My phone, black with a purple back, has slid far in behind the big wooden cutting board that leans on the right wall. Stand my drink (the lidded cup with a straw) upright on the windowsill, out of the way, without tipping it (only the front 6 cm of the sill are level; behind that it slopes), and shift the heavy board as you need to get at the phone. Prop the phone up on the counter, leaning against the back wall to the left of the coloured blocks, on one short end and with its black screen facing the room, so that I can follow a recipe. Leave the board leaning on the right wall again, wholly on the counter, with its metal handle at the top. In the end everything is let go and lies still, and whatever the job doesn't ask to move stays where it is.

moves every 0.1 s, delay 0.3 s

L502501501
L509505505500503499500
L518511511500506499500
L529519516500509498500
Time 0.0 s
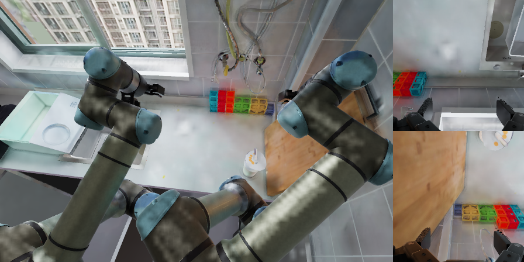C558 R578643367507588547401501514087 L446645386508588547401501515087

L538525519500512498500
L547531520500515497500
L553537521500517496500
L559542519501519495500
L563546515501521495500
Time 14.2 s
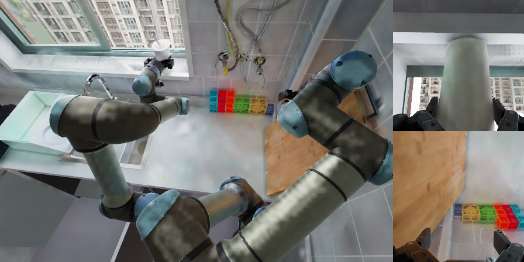C558 R578643367507588547401501514087 L447668473513530595401500514086

hold
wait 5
L498493488
L497486477
L495476463
L496473458
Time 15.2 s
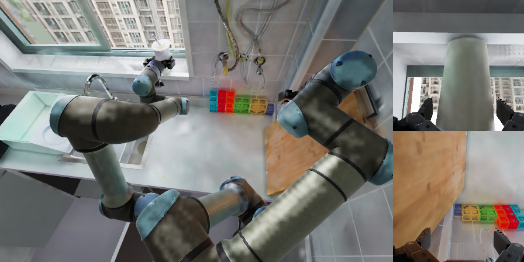C558 R578643367507588547401501514087 L447668472514530595401500515087

L496470452495500501500
L498470450491500501500
L500470451484501502500
L501473453481501503500
L502473455479502503500
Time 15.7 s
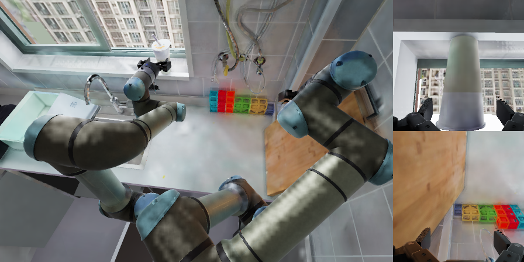C558 R578643367507588547401501514087 L444658455514533593401500514087

L503473455479502503500
L503473455479502503500
L503473455478501503500
L502473455479501503500
L502473456479501503500
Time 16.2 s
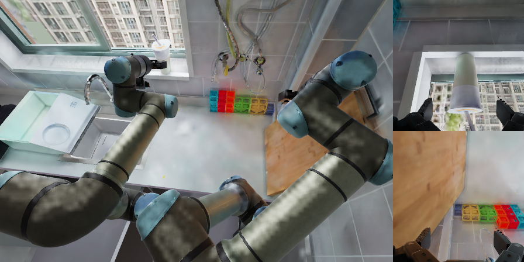C558 R578643367507588547401501514087 L444644432513563576401499517087

L502478464483502502500
L502483472486501502500
L501492486493501501500
L501496494
hold
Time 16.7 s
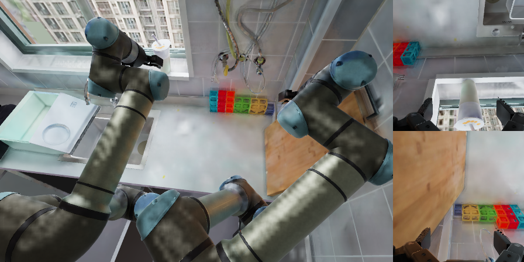C558 R578643367507588547401501514087 L445634414511584554402500519087

hold
hold
R501498499501505499500
R503496498503510499500
R505494496505516498500
R506494495505519498500
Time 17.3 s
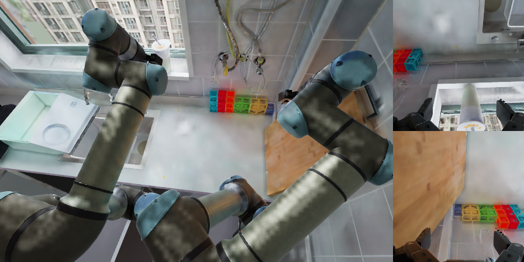C558 R578643367508588547401501514087 L445633413510585552402500519087

R506493495506521498500
R506493495506521498500
R507492495507521498460
R507492494507520498460
R507492494509520499460
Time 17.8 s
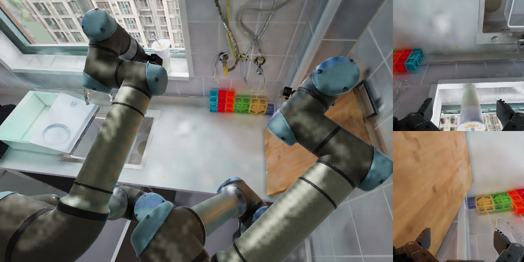C558 R581640365525583550410502543087 L445633413510585552402500519087

R508493494509520499460
R509493495510520499460
R509492495510519499471
R509492495512519499485
R509492495512518499500
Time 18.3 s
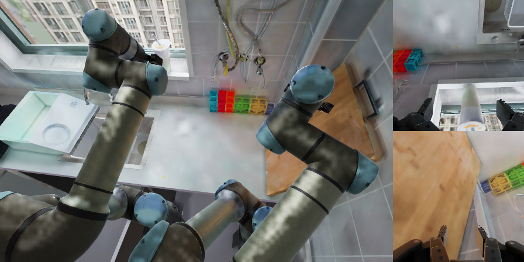C558 R585636362543576549428496569030 L445633413510585552402500519087

R510493494513518499500
R511493494514517499500
R511493494515517500500
R511493495515516500500
R511493495515515500500
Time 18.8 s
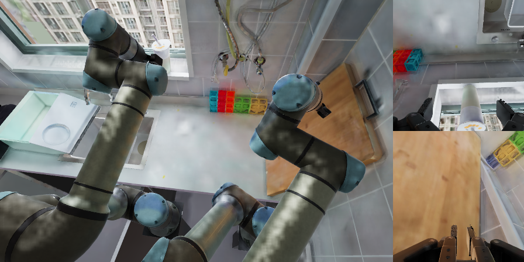C558 R589633359558565548450482585016 L445633413510585552402500519087

R511493495516515500500
R511493494517515500500
R511493494517514500500
R512494495517513500500
R512494495517513501500
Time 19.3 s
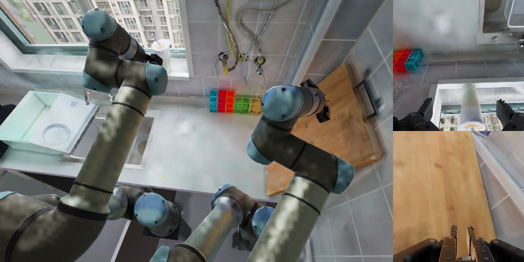C558 R594629357571553547472460587016 L445633413510585552402500519087

R512494495518513501500
R511495495518512501500
R511495495519512501500
R511495495519511501500
R511494495519511501500
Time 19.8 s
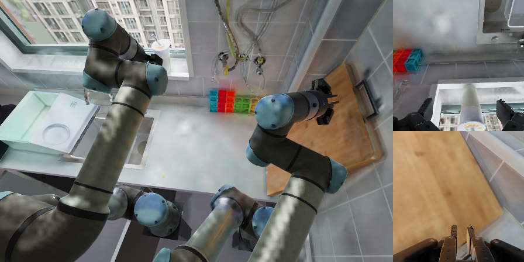C558 R599626354580540545489437577016 L445633413510585552402500519087

R510494496519510501500
R507497497512507501500
R506498498512506500500
R507497497512506500500
R506497497513506500500
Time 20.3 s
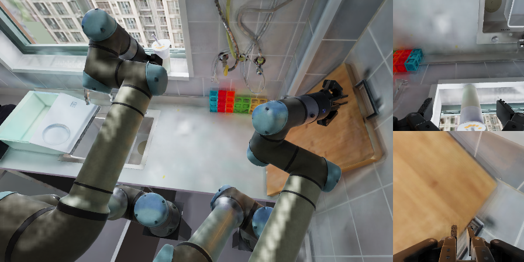C558 R604623352587528541501417556016 L445633413510585552402500519087

R506497497512505501500
R506498497512505501500
R507497497512505501500
R504498498508503500500
R504499498507503500500
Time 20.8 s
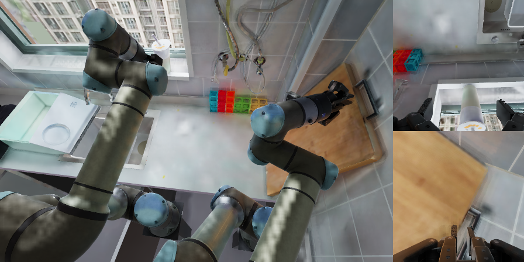C558 R606621351590521538505408539016 L445633413510585552402500519087

R504499498508503500500
R505499498509504501500
R504498498508503501500
R504499499507503501500
R503498499506503500500
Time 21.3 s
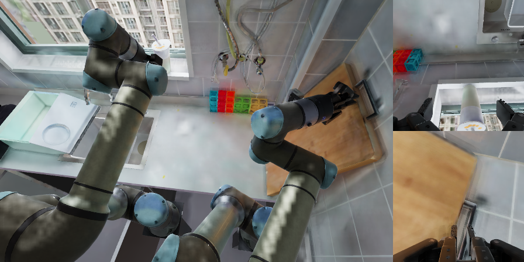C558 R608620350592516536506404526016 L445633413510585552402500519087

R503499499506503500500
R502499498505502500500
R503499498505502500500
R503500499505502500500
R503500499505502500500
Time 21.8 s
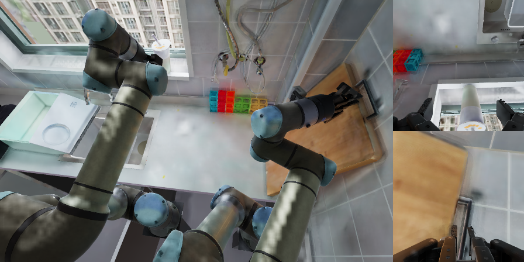C558 R609619349593513534508402516016 L445633413510585552402500519087

R502500499505502500500
R502499499504502501500
R503499499507503501500
R504497498509503501500
R504498499507503500500
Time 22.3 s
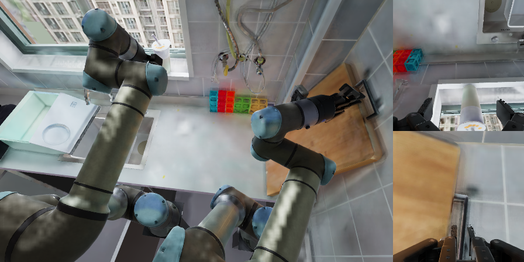C558 R610618348594510532508401508016 L445633413510585552402500519087

R502500499503501500500
hold
hold
hold
hold
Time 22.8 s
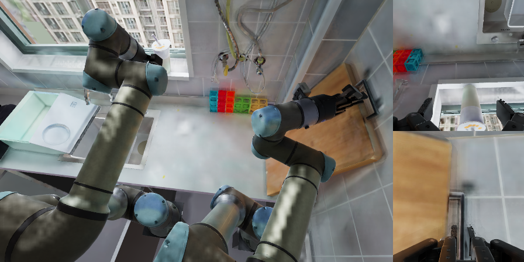C558 R612618348595508529509400499016 L445633413510585552402500519087

R501500500
R502500500
R503499501
R503499501
R503499501
R503498501
R503498501
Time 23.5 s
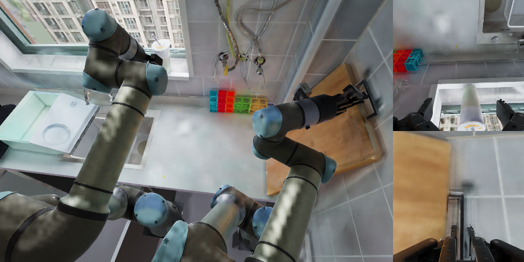C558 R612618348595508530509400499016 L445633413510585552402500519087

R502498501
R502500501
R502500501
R503500501
R503500501
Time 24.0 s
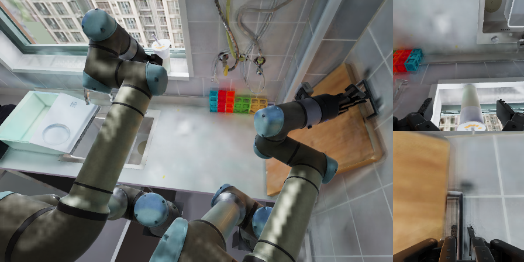C558 R613618348595508530509400499016 L445633413510585552402500519087

R503500501
R503500501
R503500501
R502500501
R502499502
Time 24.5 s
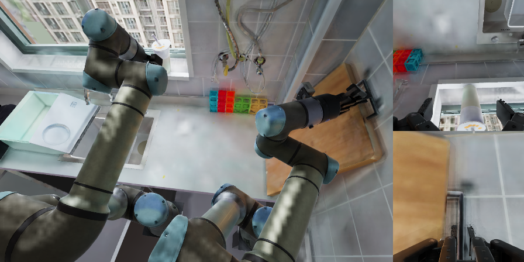C558 R614618348595508530509400499016 L445633413510585552402500519087

R502499502
R503499502
R503500501
R503500501
R503499501
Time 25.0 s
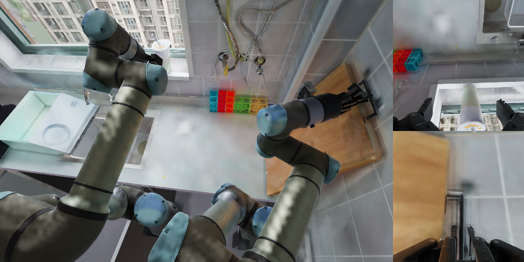C558 R615618349595508530509400499016 L445633413510585552402500519087

R503500501
R503500501
R503500502
R503500502
R503500502
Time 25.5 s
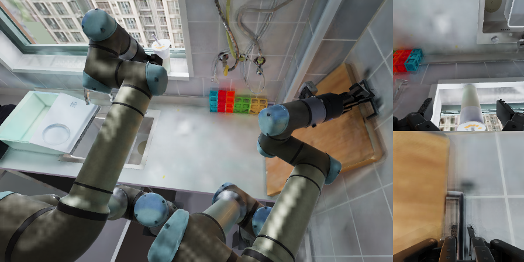C558 R617618349595508530509400499016 L445633413510585552402500519087

R503499501
R503499501
R503499501
R500500500
hold
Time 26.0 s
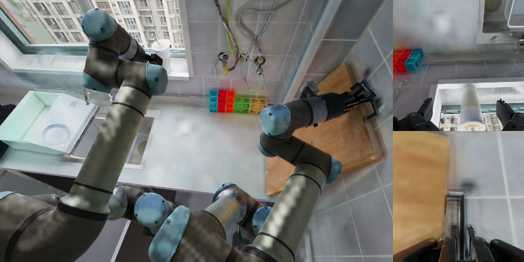C558 R618618350595508530509400499016 L445633413510585552402500519087

R503499500
R503499500
R502499500500500500484
R500500500500500500484
R500500500500500500485
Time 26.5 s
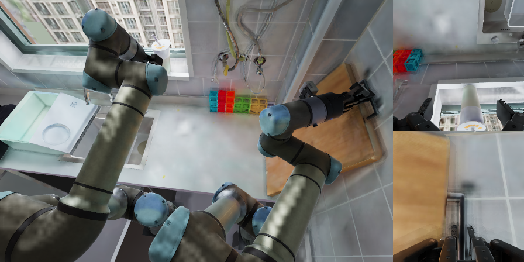C558 R618618350595508530509400499016 L445633413510585552402500519087

R500499500500500500491
R500499500500500500491
R500499500500500500491
hold
hold
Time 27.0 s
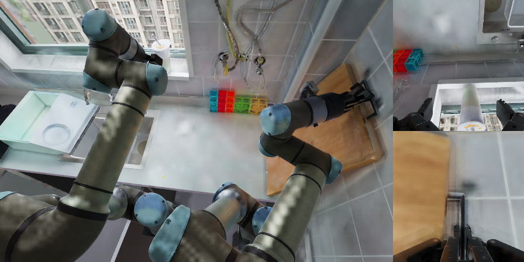C558 R618618350595508530509400499009 L445633413510585552402500519087

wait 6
R499499500
R498499500
R493498501
R488496502
R488496502
R488496502500500501491
R487496501
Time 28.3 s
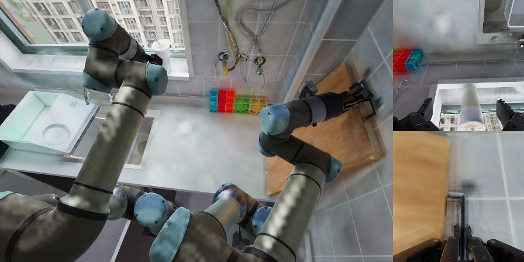C558 R616618350595508530509400499009 L445633413510585552402500519087

R484496502
R487497501501500501491
R487497501
R487497502
R484496502500500501491
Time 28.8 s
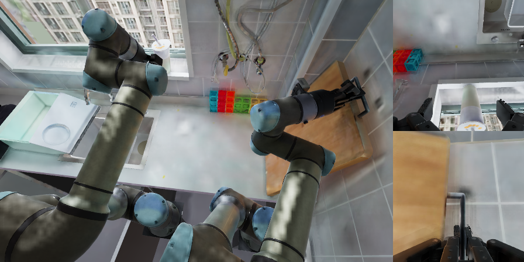C558 R610616351595509530510400499009 L445633413510585552402500519087

R486497502
R485497502
R485497502500500501491
R484497502
R486498502
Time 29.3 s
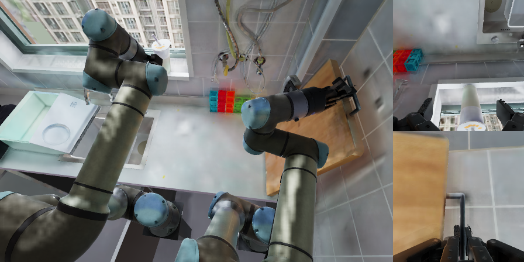C558 R603615352595510530511401498009 L445633413510585552402500519087

R486498502
R485498502500500501491
R483498502
R485499502500500502491
R486499502
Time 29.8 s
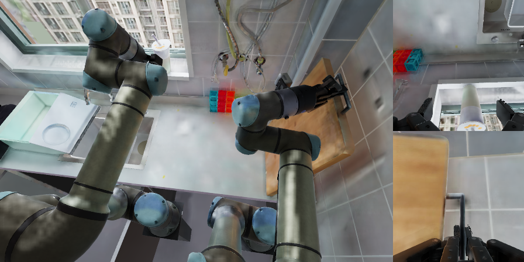C558 R597614353595511530512401498009 L445633413510585552402500519087

R485499502
R484499502
R486499502500500501491
R486499502
R485499502
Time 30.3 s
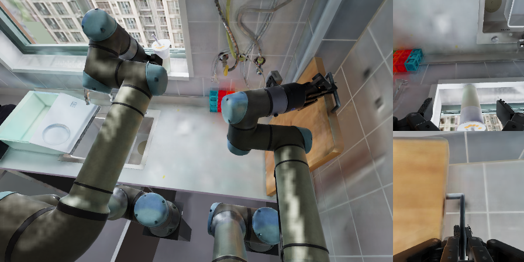C558 R589613354595513530514401498009 L445633413510585552402500519087

R483499502500500501491
R485499502
R485500502
R485500502500500501490
R484500502
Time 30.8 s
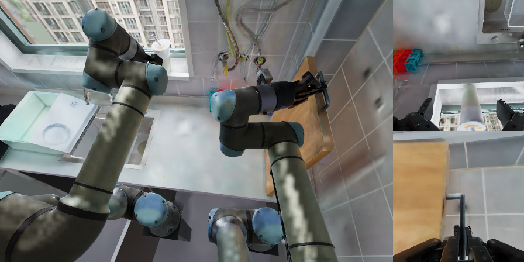C558 R583612355594514529516401498009 L445633413510585552402500519087

R486500502
R485501502500500501490
R486501502
R485501502500500502490
R488501501
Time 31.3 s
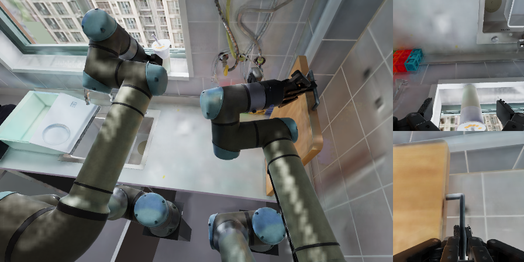C558 R576611356594515529517401498009 L445633413510585552402500519087

R490501501
R491501501
R491502501
R491502501
R492502501
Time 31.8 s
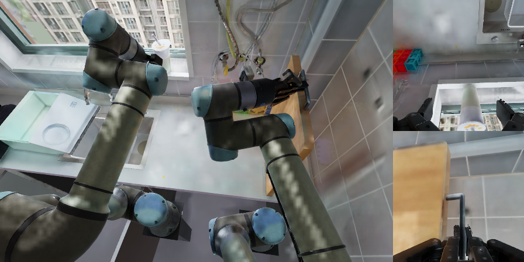C558 R571611356594517529518402497009 L445633413510585552402500519087

R493502501500500501490
R493502501
R494502501
R495502501
R496502501
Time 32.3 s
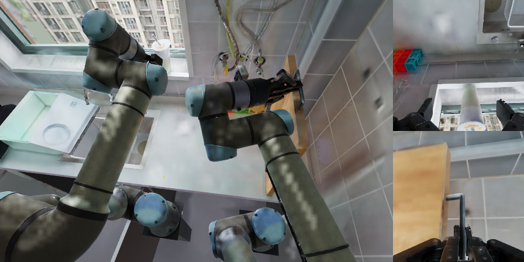C558 R567611357594517529519402497009 L445633413510585552402500519087

R497502501
R497502501
R497502501499499501490
R496502501
R496502501
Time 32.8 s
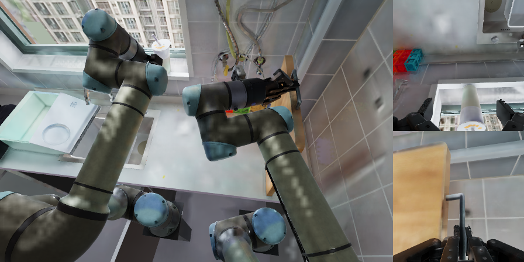C558 R566611357594517529519402497009 L445633413510585552402500519087

R497502500
R497502500
R497502500
R497502501
R497502501
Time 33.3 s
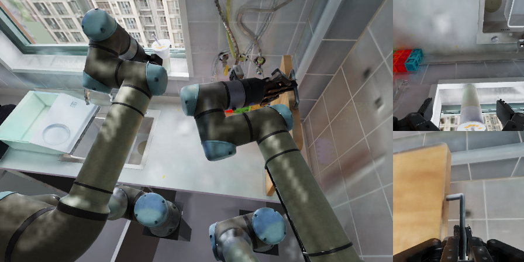C558 R564612357594518530520402497009 L445633413510585552402500519087

R497502501
R497502500
R497502500
R497502500
R498502501
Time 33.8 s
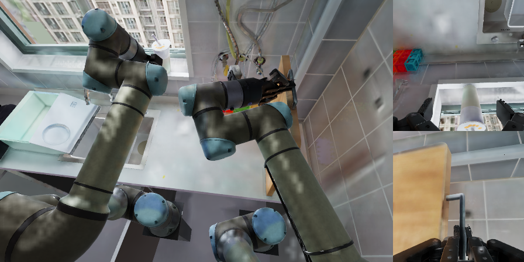C558 R563612357594518530520402497009 L445633413510585552402500519087

hold
hold
hold
hold
R500501500500500501514
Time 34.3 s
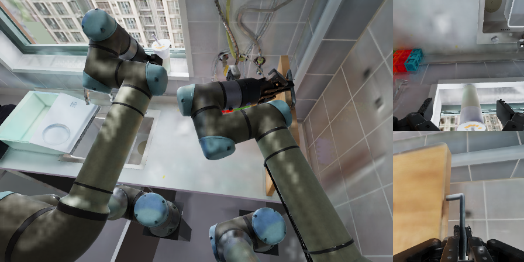C558 R562612358594518530520402497009 L445633413510585552402500519087

R500501500500500501506
R501501501500500501506
R502502501
R503502501
R502502500
R502502500
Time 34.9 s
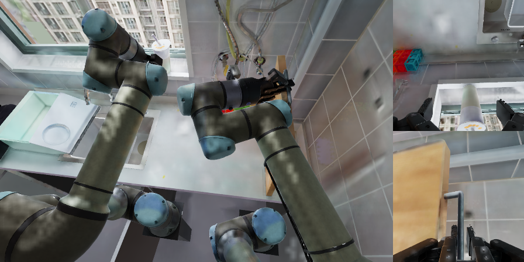C558 R562612358593519530521402497015 L445633413510585552402500519087

R502502500
R503502500
R503502500
R502502500499501500484
R501502500499501500484
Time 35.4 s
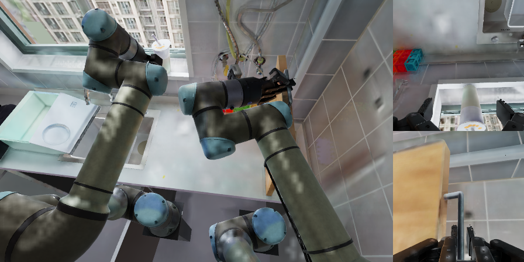C558 R563612358593519530521402497015 L445633413510585552402500519087

R500502500500500500485
R500500500500500499489
R500500499500500499489
R500500499500500499489
hold
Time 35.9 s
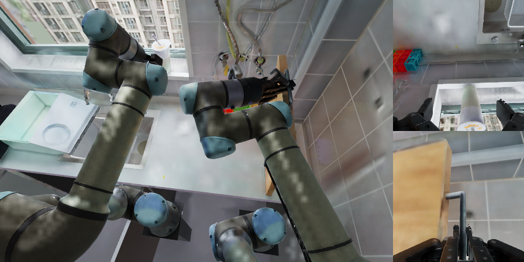C558 R563612358594519530521402497010 L445633413510585552402500519087

hold
hold
hold
hold
hold
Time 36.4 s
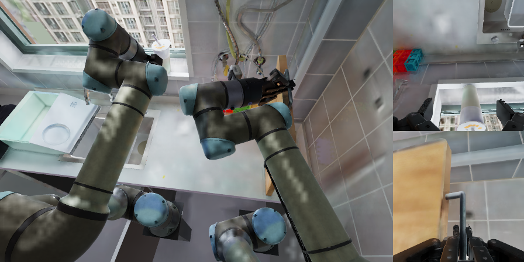C558 R563612358594518530520402497010 L445633413510585552402500519087

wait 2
R506499500500500501490
R512499499500500502490
R516499498500500503490
R516499498500500503490
R515499498500500503490
R515499498500500503490
R515500498501500503490
R515500498501501503490
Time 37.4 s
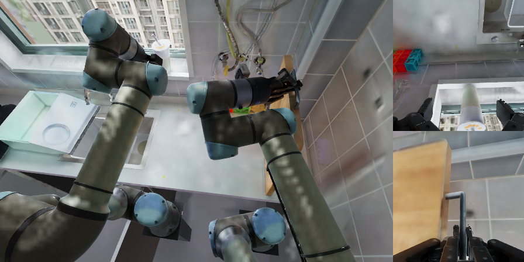C558 R569612357593522530524403497010 L445633413510585552402500519087

R513500498
R510500499500500502490
R508500499
R506500500
R503492500
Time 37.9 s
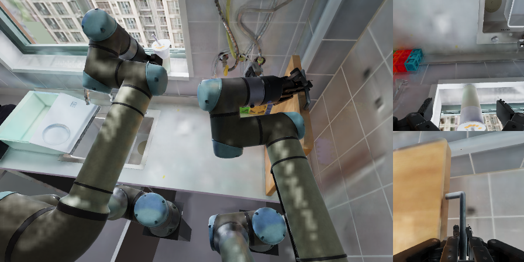C558 R575612356592525529527404496010 L445633413510585552402500519087

R501485500
R500478500
R500476500
R500476500
R500476500
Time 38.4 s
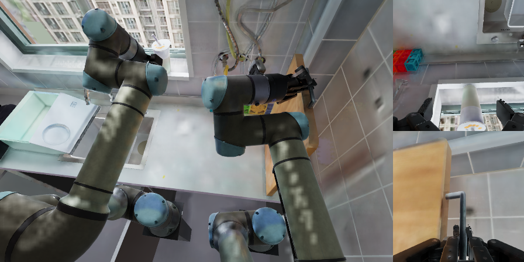C558 R577610356592526530528404497010 L445633413510585552402500519087

R501484500
R501491500
R501497500
R500498500
R500498500
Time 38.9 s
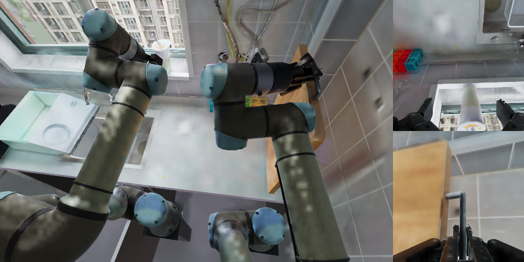C558 R577602356592526530528404497010 L445633413510585552402500519087

R500498499
R500498499
R500498499
R500498500
R501497500
R501497499
R507492499
R512488498
R520482497
R522479496
R524477496
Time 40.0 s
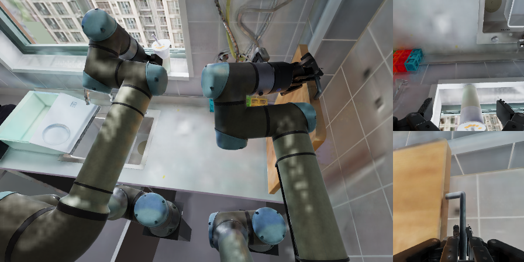C558 R578601356592526530528404497010 L445633413510585552402500519087

R523477496
R523478496
R523478496
R523478496
R523477496
